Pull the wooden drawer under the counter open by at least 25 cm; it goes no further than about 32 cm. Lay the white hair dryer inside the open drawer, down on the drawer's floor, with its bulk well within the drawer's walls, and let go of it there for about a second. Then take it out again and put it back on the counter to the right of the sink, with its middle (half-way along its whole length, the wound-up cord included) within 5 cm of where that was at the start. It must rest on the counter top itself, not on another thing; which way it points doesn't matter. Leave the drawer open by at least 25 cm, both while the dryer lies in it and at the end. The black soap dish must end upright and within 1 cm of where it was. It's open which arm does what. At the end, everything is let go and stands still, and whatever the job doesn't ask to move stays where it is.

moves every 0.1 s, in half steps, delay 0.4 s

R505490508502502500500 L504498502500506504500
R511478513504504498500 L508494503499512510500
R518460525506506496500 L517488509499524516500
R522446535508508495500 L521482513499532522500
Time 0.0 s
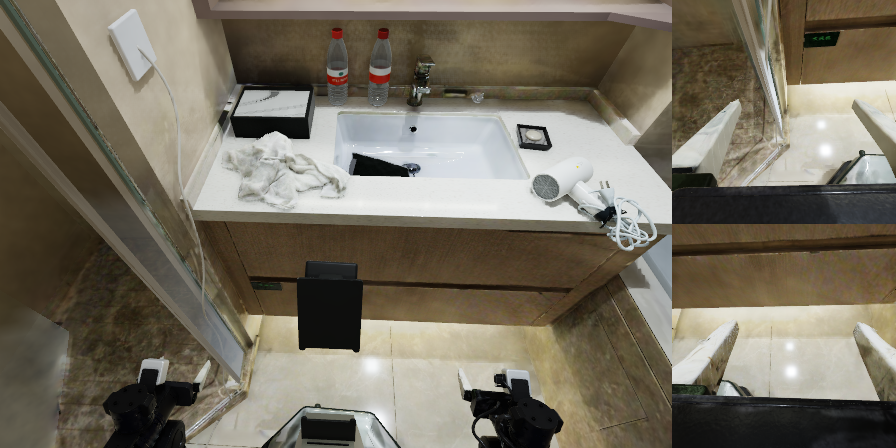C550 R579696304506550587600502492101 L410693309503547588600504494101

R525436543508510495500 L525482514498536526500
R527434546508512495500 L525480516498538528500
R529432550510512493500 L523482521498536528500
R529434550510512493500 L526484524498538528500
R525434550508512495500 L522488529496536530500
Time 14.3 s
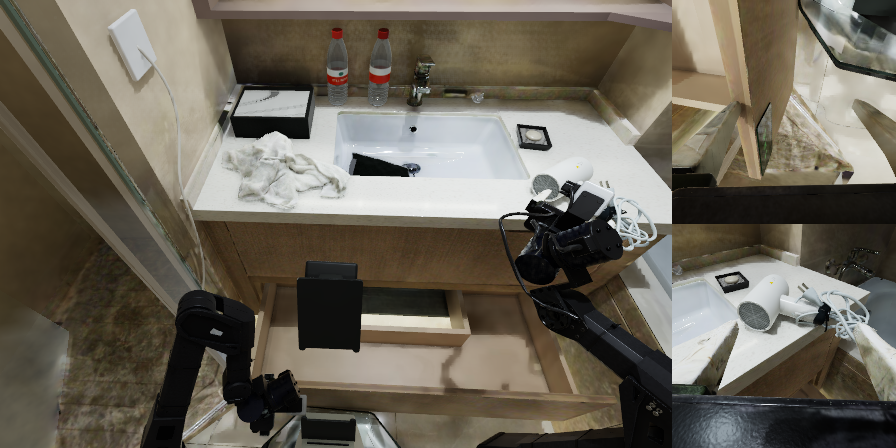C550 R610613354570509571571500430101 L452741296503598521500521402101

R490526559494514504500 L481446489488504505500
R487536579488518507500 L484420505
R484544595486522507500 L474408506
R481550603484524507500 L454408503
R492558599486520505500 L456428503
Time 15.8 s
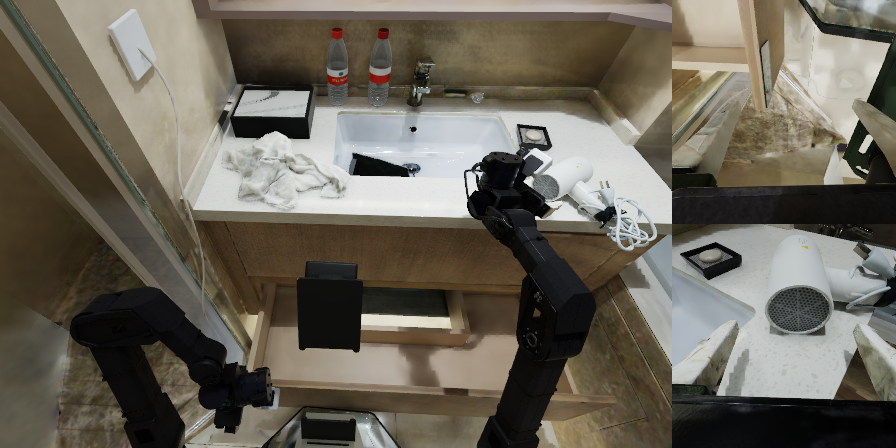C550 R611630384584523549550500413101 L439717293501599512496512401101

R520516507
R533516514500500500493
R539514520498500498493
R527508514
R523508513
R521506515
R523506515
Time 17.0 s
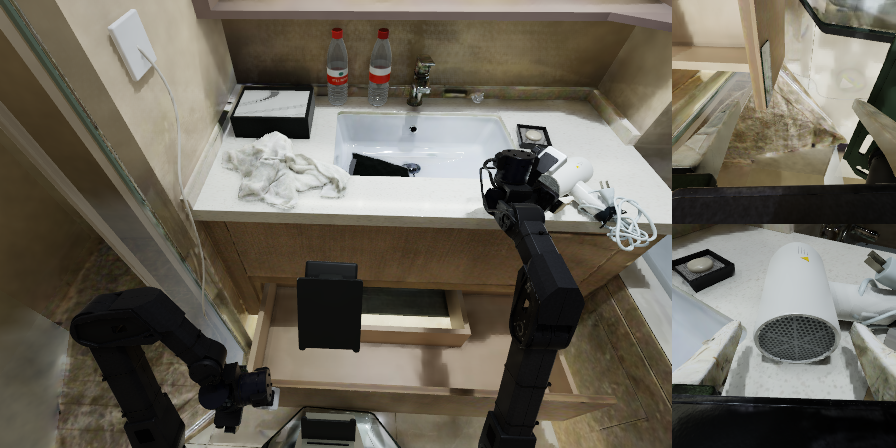C550 R621632389584522550551501414095 L439717293501599512496512401101

R515506509
R512506507
R506504504
R500504502
R500502502498500500460
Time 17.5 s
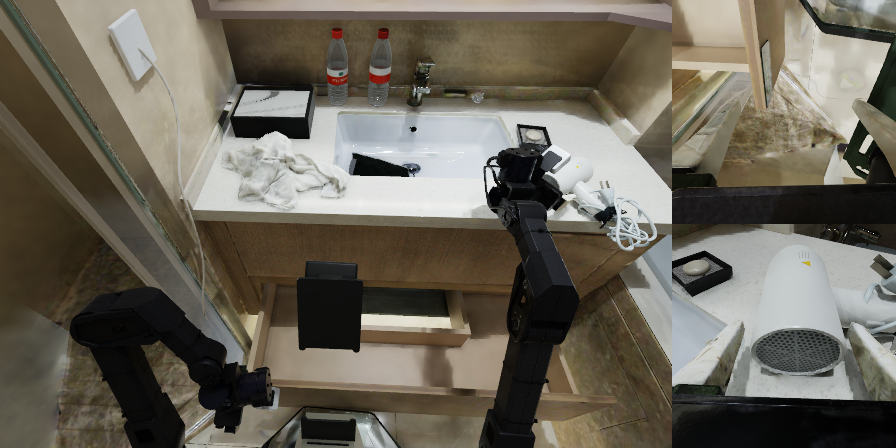C550 R624632390584522550551501414091 L439717293501599512496512401101

R500504502498500500460
R500504502500500500460
R500504500500500500460
R500504500498500500460
R500502500498500502460
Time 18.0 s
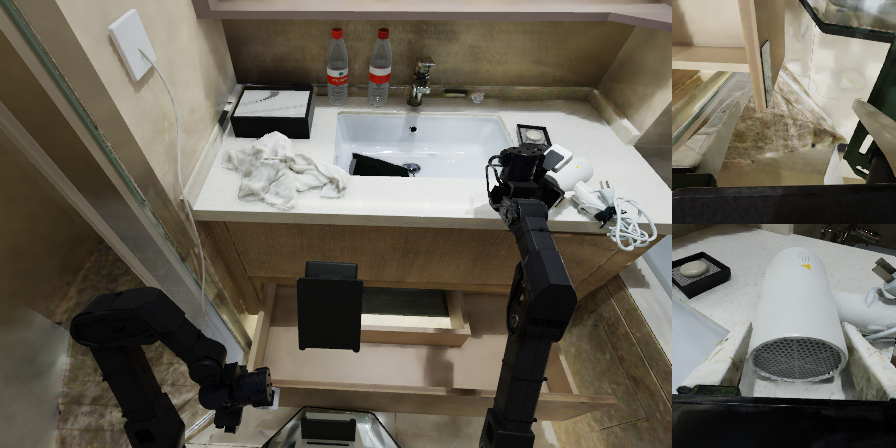C550 R625632391584522549551500414074 L439717293501599512496512401101

hold
R500504500
hold
hold
R498486498
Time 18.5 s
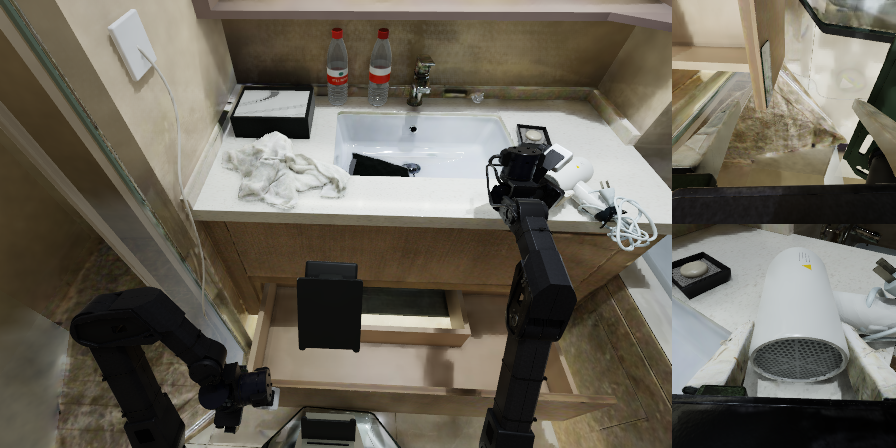C550 R625632391584522549551500414071 L439717293501599512496512401101

R496472494
R491464489
R487458481
R491460485506500498490
R497462488510502495490
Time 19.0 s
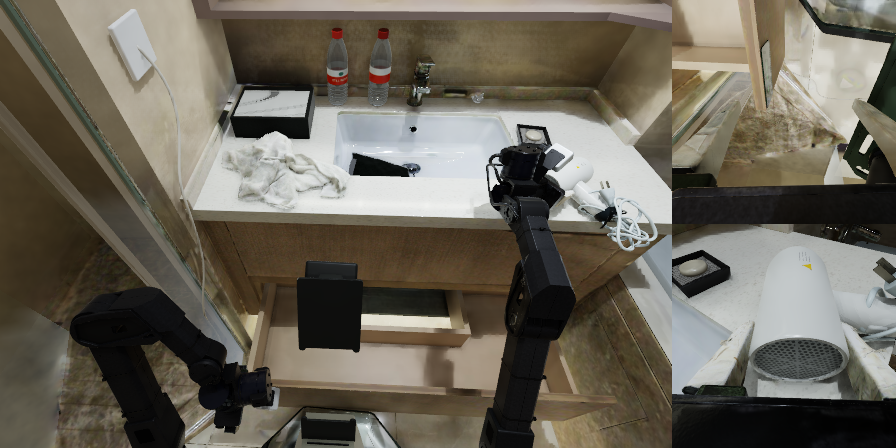C550 R625632391584524549551500414071 L439717293501599512496512401101

R501464490510502495490
R501462488510502497490
R501462488508500497490
R501462490510500497490
R501468492508502497490
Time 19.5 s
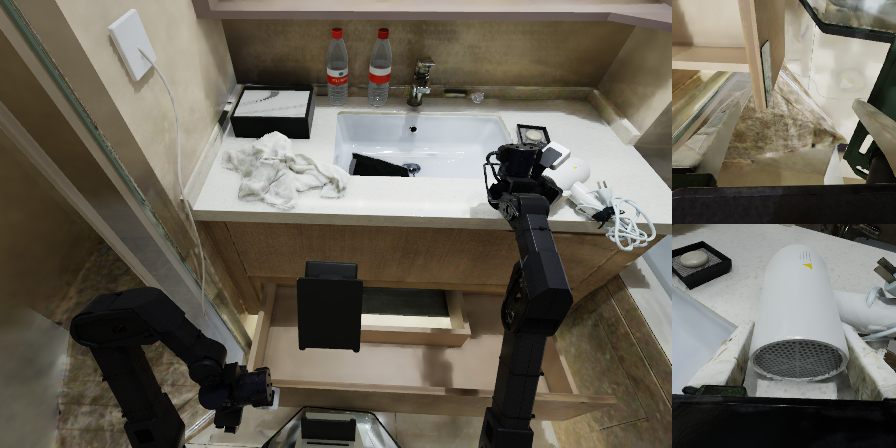C550 R623632390583526548551497414071 L439717293501599512496512401101

R501474492506502498490
R502486496
hold
hold
hold
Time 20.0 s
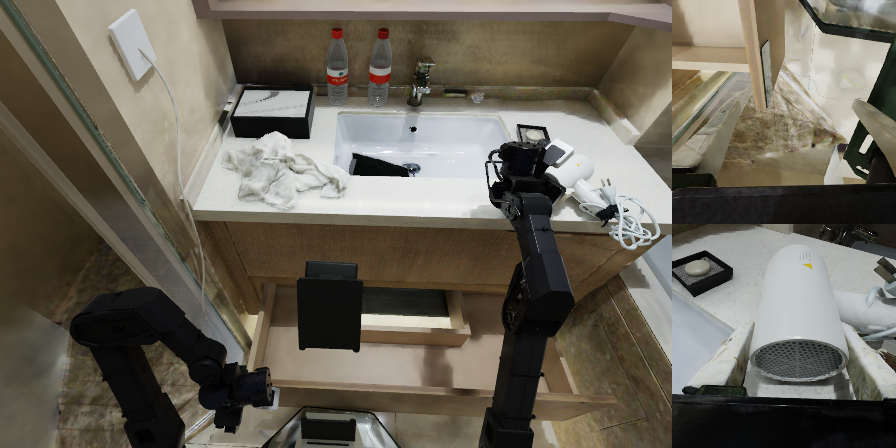C550 R623628389584524549551499414071 L439717293501599512496512401101

hold
hold
hold
hold
R501496486502504500490
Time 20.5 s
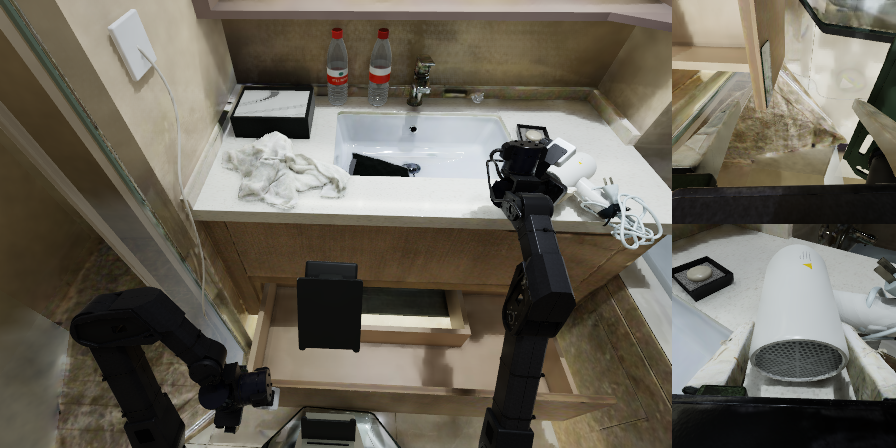C550 R623627389584524549551499414071 L439717293501599512496512401101

R500492472502506498490
R500484440502510496490
R501476414502514496490
R499474386504516494490
R496476372508516494490
R492498368504512494490
R488516371502508494490
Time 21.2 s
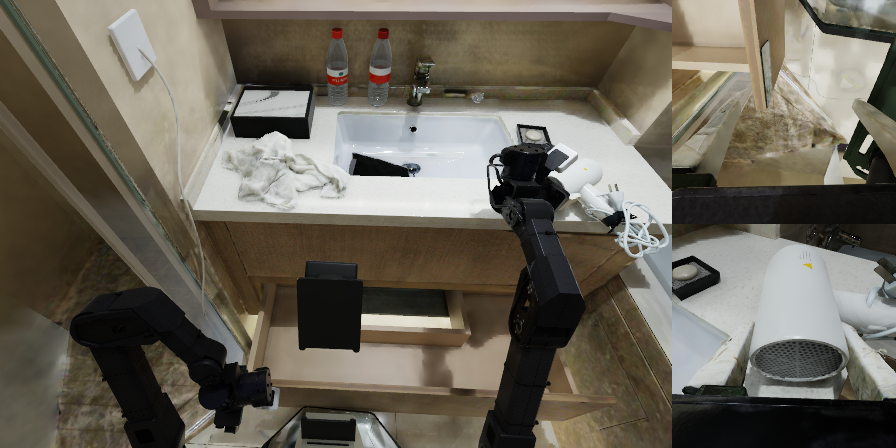C550 R624628382587522544545497411071 L439717293501599512496512401101

R481548387500498498490
R474572401498492502490
R463594430492484506490
R457608455491478511490
R447616481489470513490
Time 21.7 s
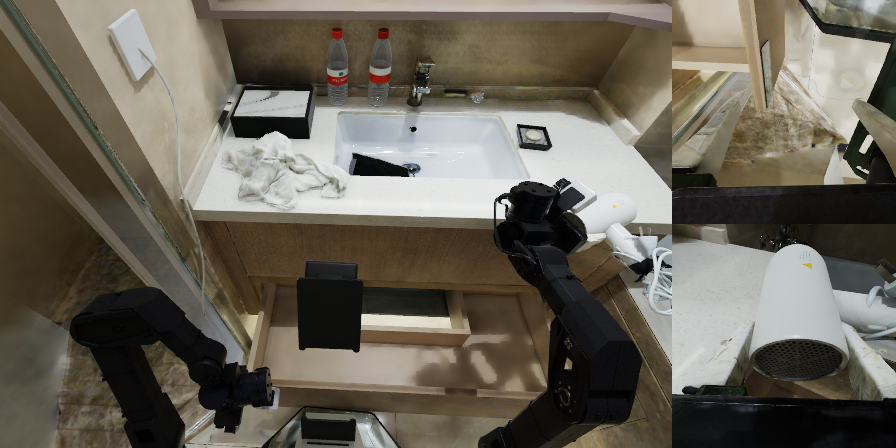C550 R623628354593515533534496406071 L439717293501599512496512401101

R441618494485468511490
R432614502483464511490
R424614509483462513490
R417608511483458513490
R410608510481458511490
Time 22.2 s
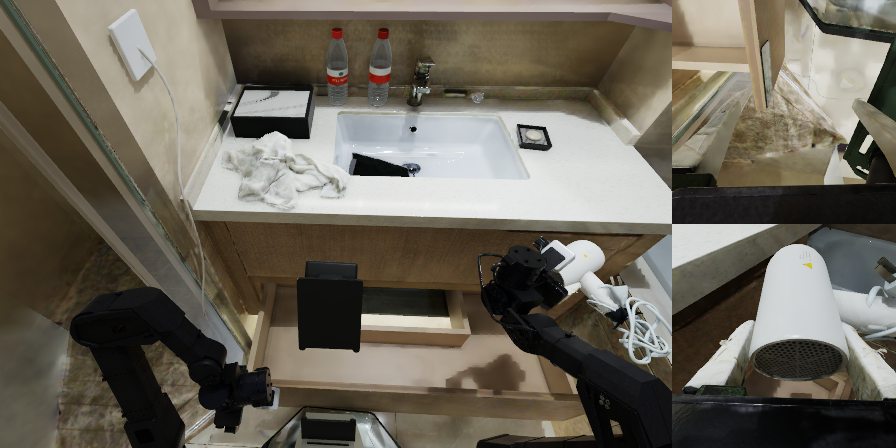C550 R613651341586523546548495413071 L439717293501599512496512401101

R402602508479456509490
R398600506479454509490
R392594503481452511490
R390590499481452509490
R387584495479452509490
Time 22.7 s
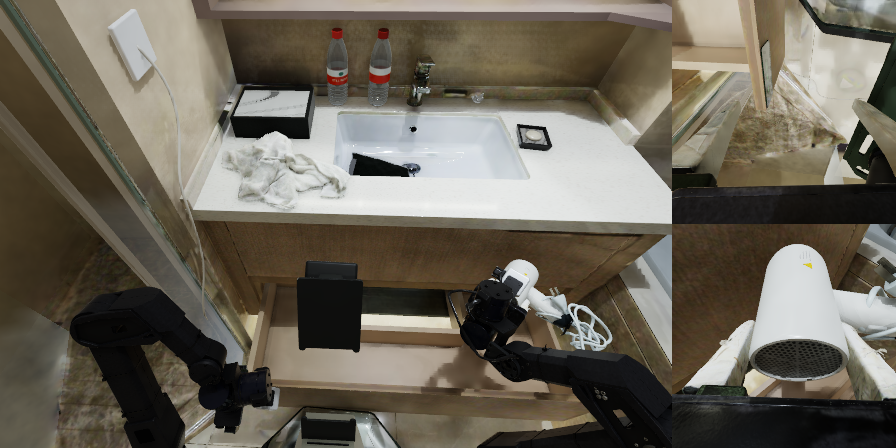C550 R595674342564538567574493433071 L439717293501599512496512401101

R385580493478452507490
R383576489480452507490
R381576488480452505490
R381574486480452505490
R379572484480452505490
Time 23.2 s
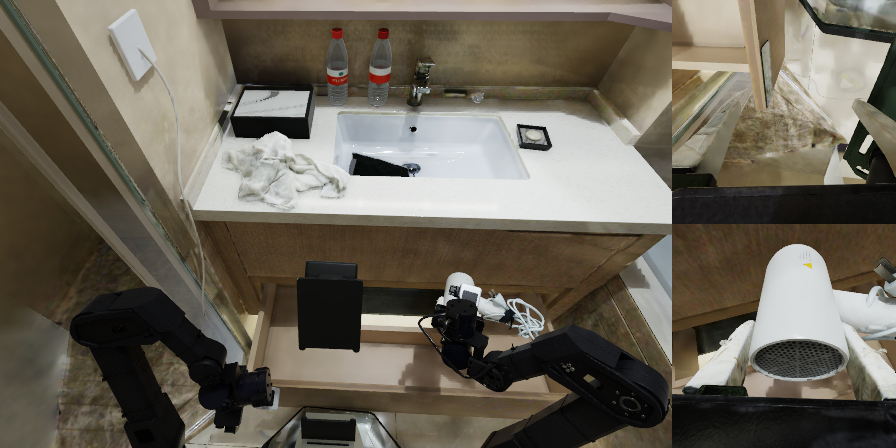C550 R570692344530552580594496467071 L439717293501599512496512401101

R379570484482452505490
R379566484484452505490
R379568482486454505490
R379568482486454507490
R379570482488452507490
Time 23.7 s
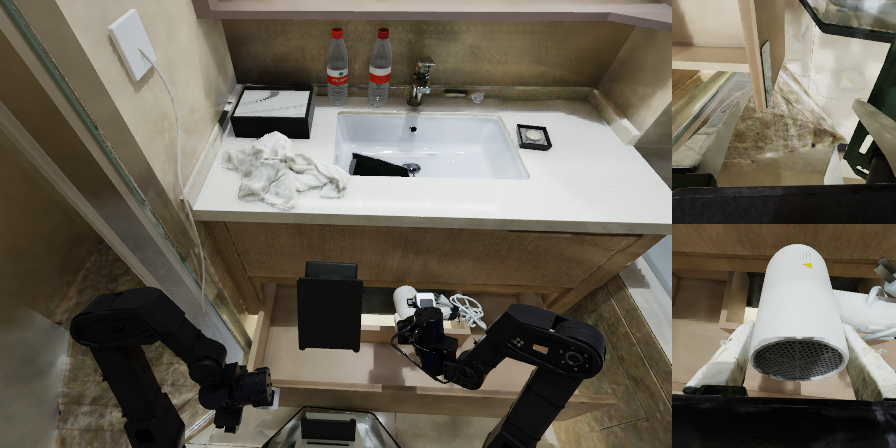C550 R542707342494563577600503505071 L439717293501599512496512401101

R381572482490452507490
R385574485492454506490
R387576487495452508490
R391574489499452510490
R395574493503454512490
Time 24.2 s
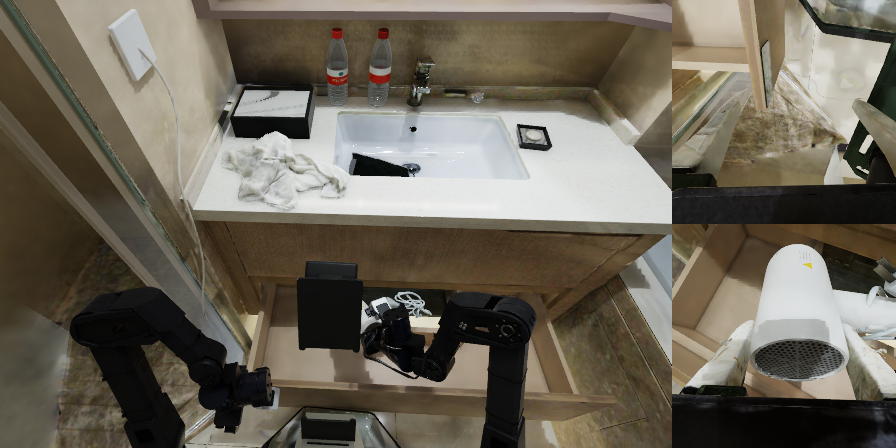C550 R514719341462567563590511543071 L439717293501599512496512401101

R403574494507454514490
R410574496509456513490
R418578495511458515490
R422580497513458517490
R430586496515460521490
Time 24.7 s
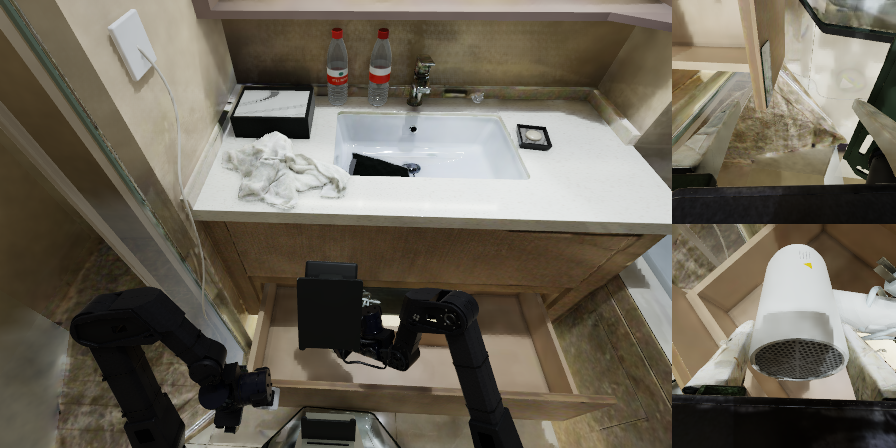C550 R488734341434561544565516575071 L439717293501599512496512401101

R437594492517460521490
R448612477517464521490
R456624463515464523490
R465624452507470520490
R473618452501478514490
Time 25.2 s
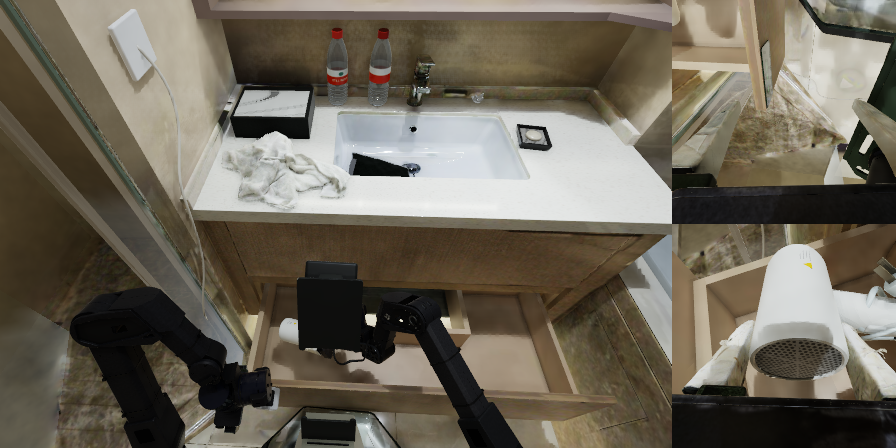C550 R470750345414545526533509594071 L439717293501599512496512401101

R479592457499484508490
R480570463496488506490
R482546469496492506490
R486530473498492506490
R488524473496492506490
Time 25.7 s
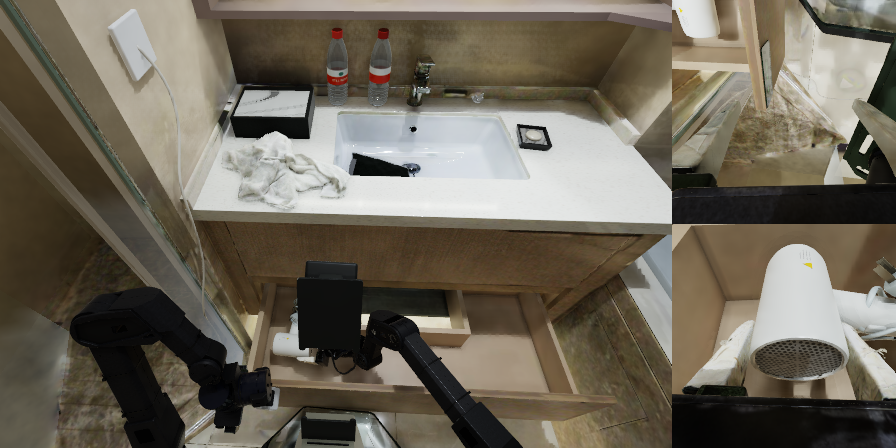C550 R463774344405530513513499599071 L439717293501599512496512401101

R488522475496492504490
R488512475496494504490
R492510472496494502490
R494508470494494500490
R494508470494494500490
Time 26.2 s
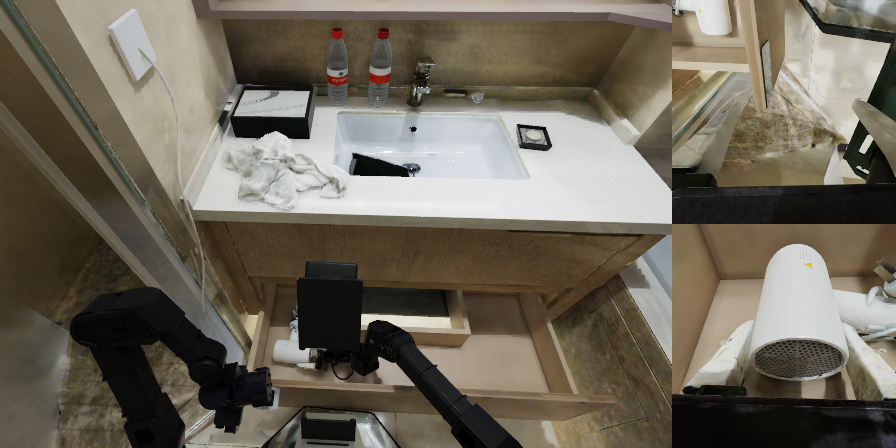C550 R462784343405528511512499599071 L439717293501599512496512401101

R494508470494494500490
R494508470494494500490
R494508472494494500490
R495506478494494500490
R497506484
R499506490
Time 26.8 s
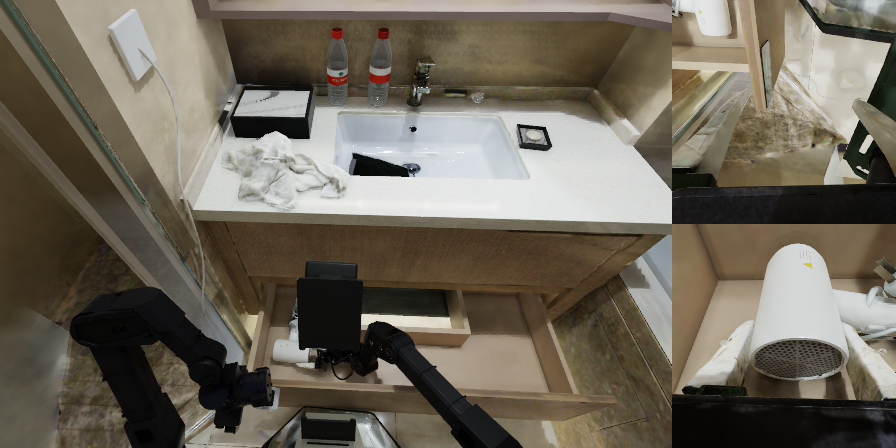C550 R462785343404527512511498599071 L439717293501599512496512401101

R500504494
R500502496
R500502496
R500502496
hold
R500502498498500500531
R500502498500500500531
R502502502502502500524
R506506508502502498506
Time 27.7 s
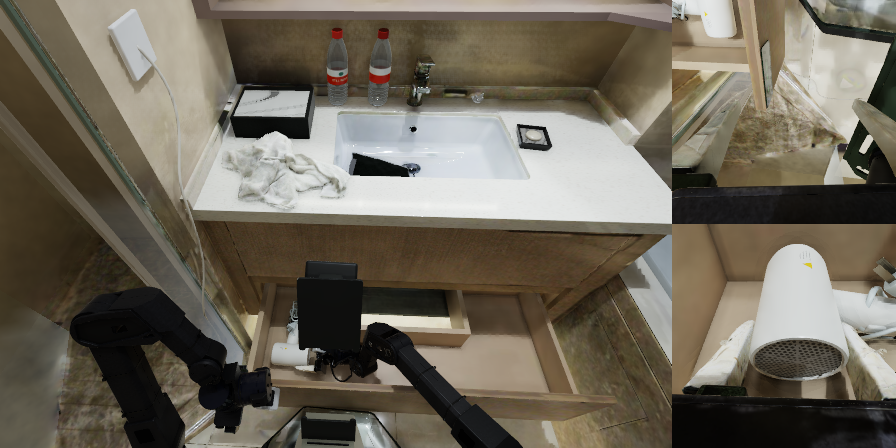C550 R461785341404526509509499600071 L439717293501599512496512401101

R506506508
R506504506
R504502506
hold
hold
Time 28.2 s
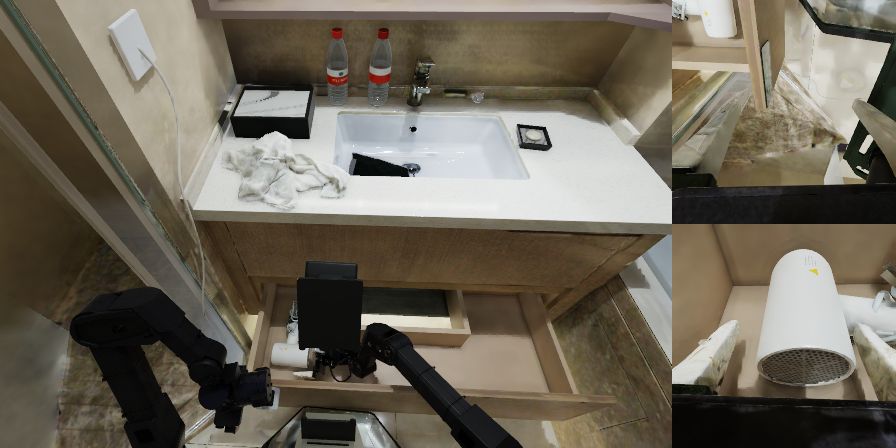C550 R460784340404525507508501600100 L439717293501599512496512401101

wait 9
R500502500
R500504502
R500504502500502500500
R500506498
R500504496
hold
hold
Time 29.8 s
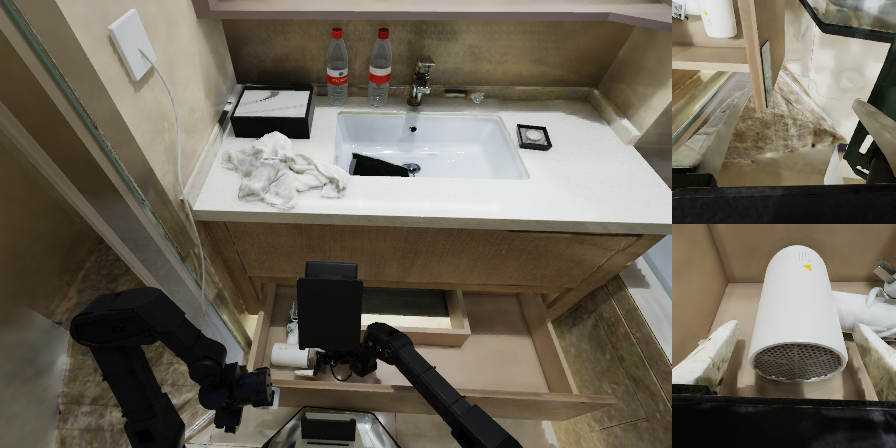C550 R461785341404526508509500600100 L439717293501599512496512401101

hold
R500500498500500500460
R500500498500500500460
R500500500500500500460
R500502500500500500460
R500500500500500500460
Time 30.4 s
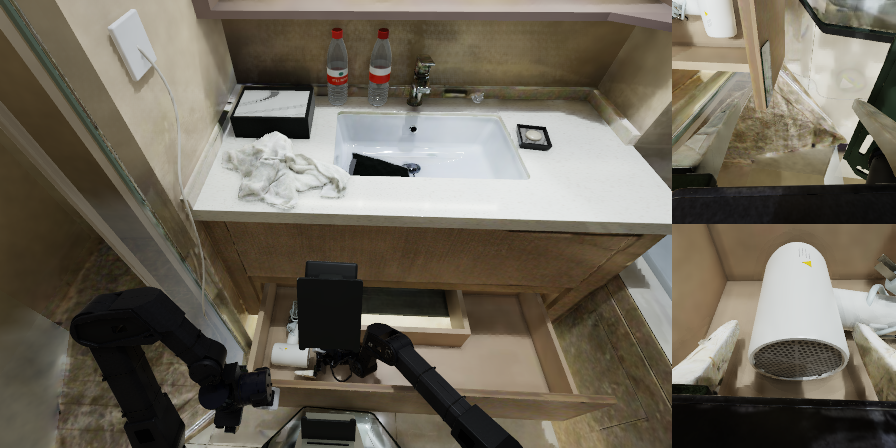C550 R461785341404526509509499600093 L439717293501599512496512401101

R500502498500500500460
hold
hold
hold
hold
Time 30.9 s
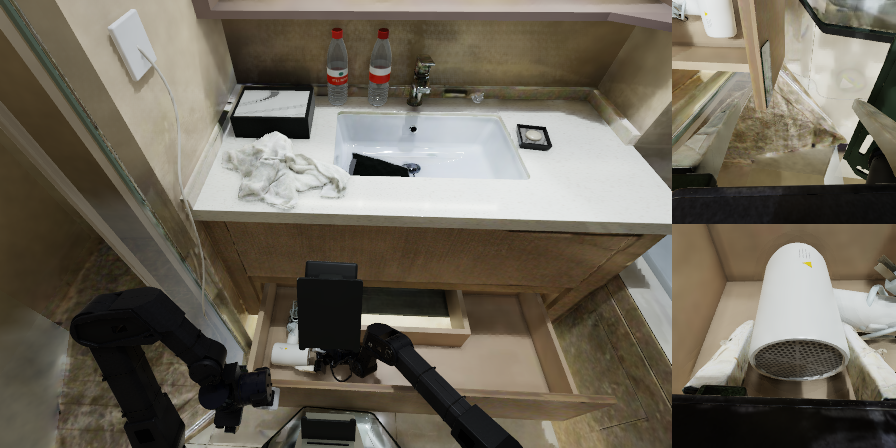C550 R461785341404526509509499600071 L439717293501599512496512401101

R502484498
R502468498
R502454500
R499440508
R495446512
R489456517505498508490
R485460519506498508490
R485462519506500508490
R485462517508500507490
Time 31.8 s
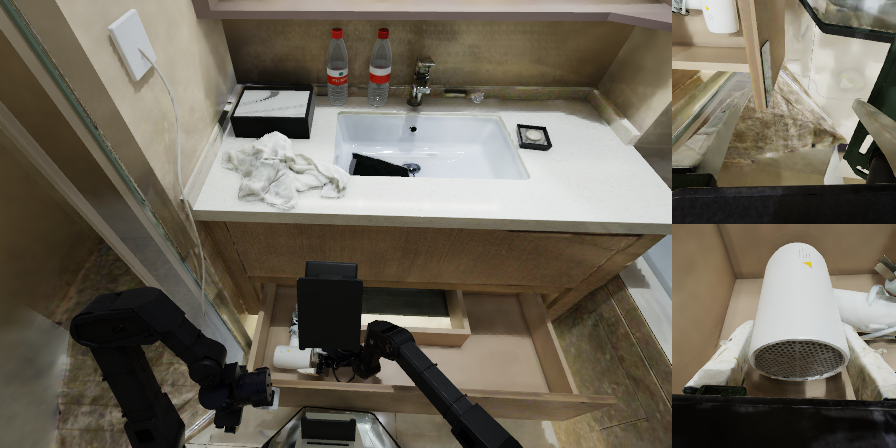C550 R463783338405530508510503599071 L439717293501599512496512401101

R485464517509500509490
R487466517508498507490
R491476513506500506490
R495486508
R498494502
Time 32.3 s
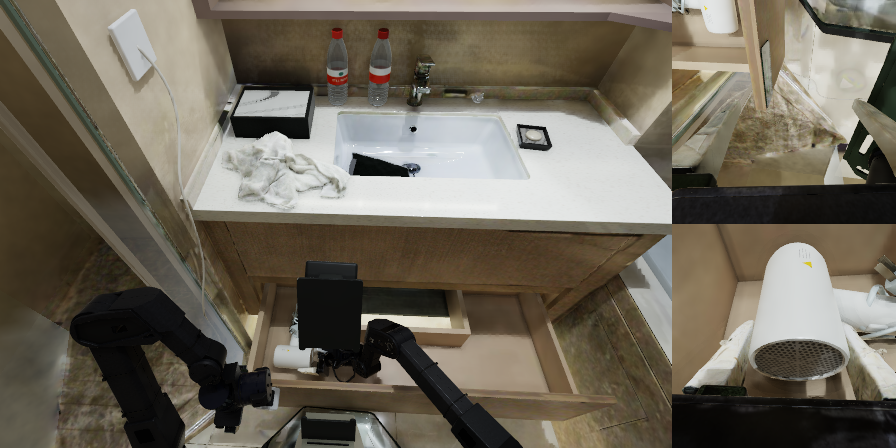C550 R463782339405530508510504599071 L439717293501599512496512401101

hold
hold
R502482500500500498490
R506466500498502496490
R511430511495510490490
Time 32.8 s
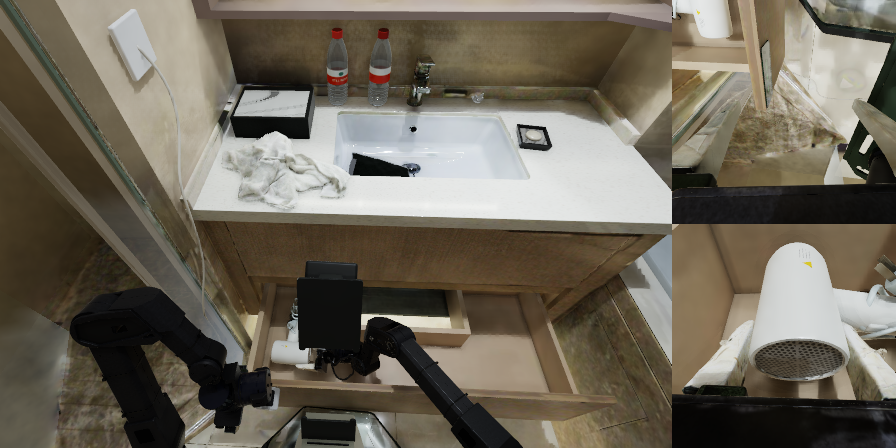C550 R462778340404527509510501600071 L439717293501599512496512401101

R515402523493516486490
R524378525489524485490
R534370524487530483490
R545380511485532483490
R552392503483534483490
R562408496485536483490
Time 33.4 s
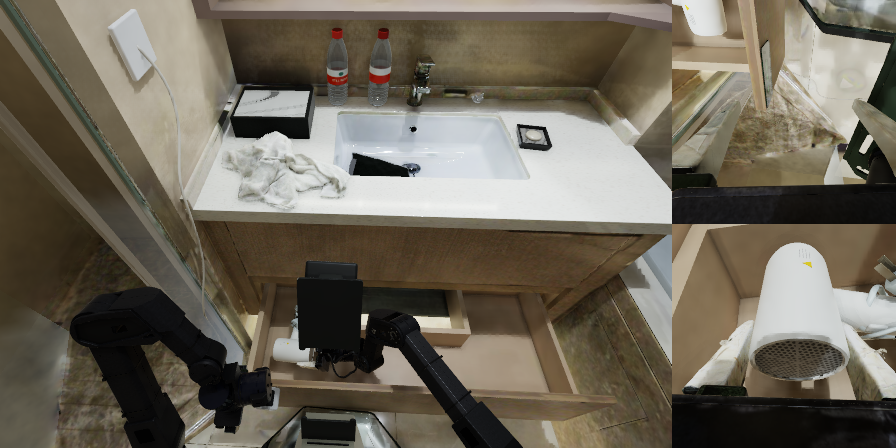C550 R465768340409538514518507598071 L439717293501599512496512401101

R570418494485538483490
R580428495487542485490
R588434496489544485490
R592434496495542488490
R594430498497542490490
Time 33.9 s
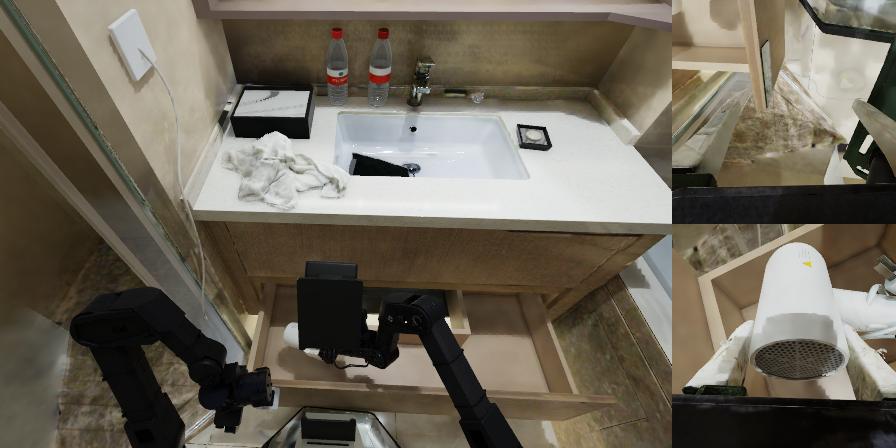C550 R477745340424556532548517586071 L439717293501599512496512401101

R605432505501546490490
R609432507505546490490
R613436509507546492490
R615436511510544493490
R617440513511544491490
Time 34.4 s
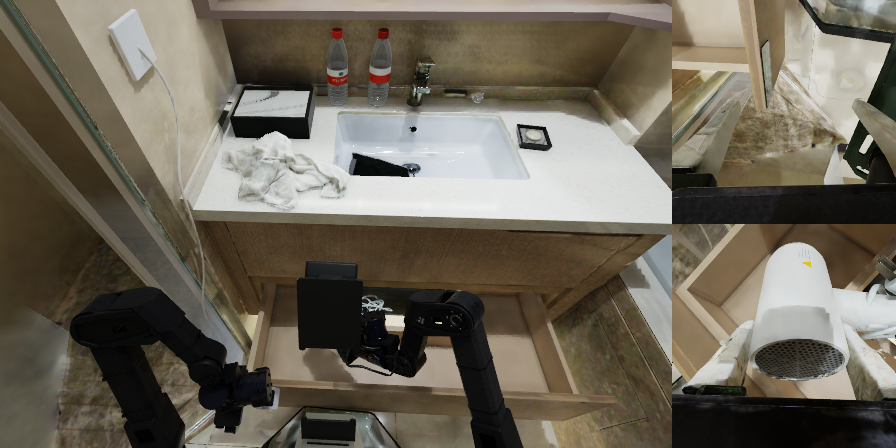C550 R499731338447568551578515560071 L439717293501599512496512401101

R619440512513546491490
R619444510513546491490
R621446508513546489490
R623446510513546489490
R623446510515546489490
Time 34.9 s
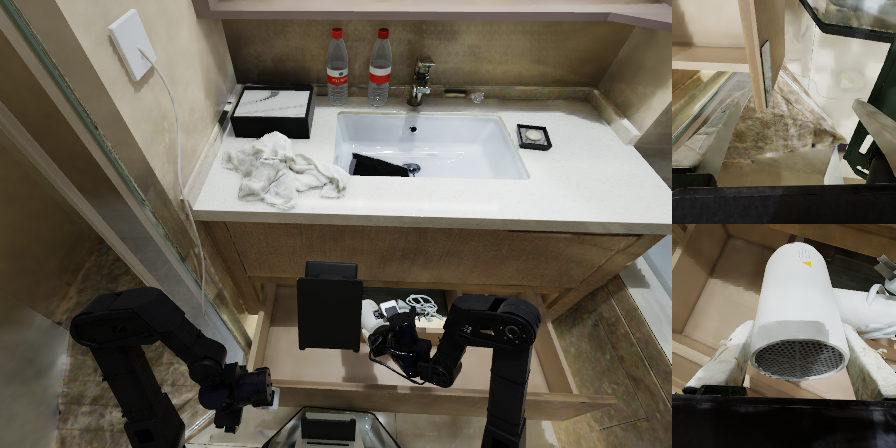C550 R525717340475567570596506528071 L439717293501599512496512401101

R623442508515548489490
R623442504515550487490
R621438504515548487490
R617436505517548487490
R616432501515550485490
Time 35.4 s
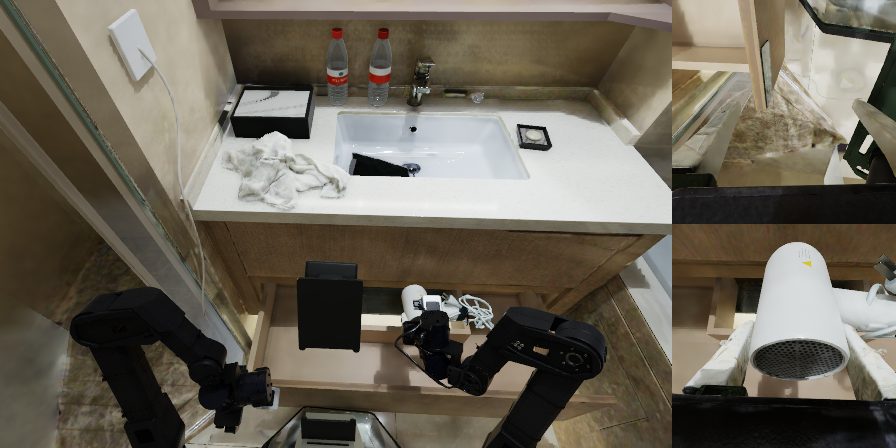C550 R552703342507559581600498492071 L439717293501599512496512401101

R614428497515550485490
R610422495515548485490
R608418491513550485490
R601412488513548485490
R595408486513546485490
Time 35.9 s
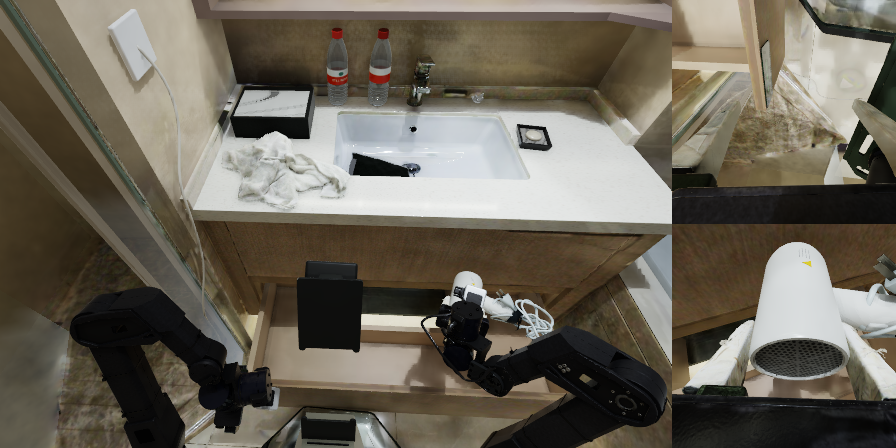C550 R579688343543545578589494455071 L439717293501599512496512401101

R589402486513544485490
R583400485511544483490
R575394489509542485490
R570394494509538485490
R559390510509532487490
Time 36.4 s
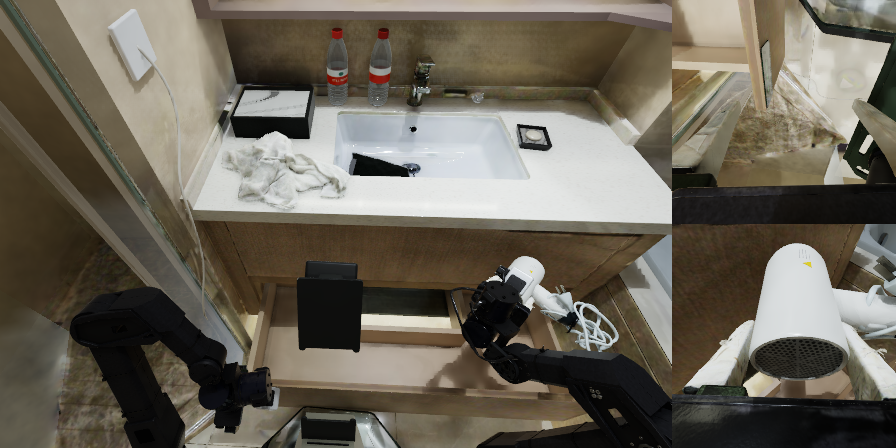C550 R601667342572531563567494426071 L439717293501599512496512401101

R551390521507530488490
R541404549503522492490
R533420574500516494490
R524446597494508496490
R521468611492502501490
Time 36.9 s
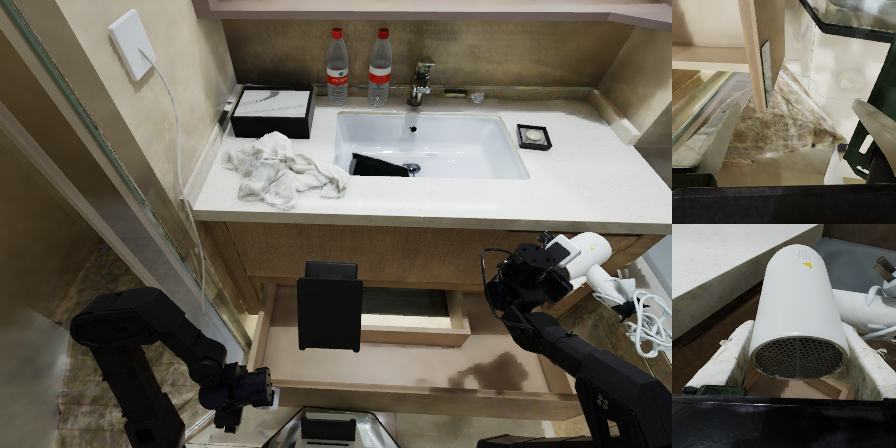C550 R617641343588517544545498410071 L439717293501599512496512401101

R516494621490498501490
R514508625490496501490
R512526621492494503490
R513534615492494503490
R519542585490498503490
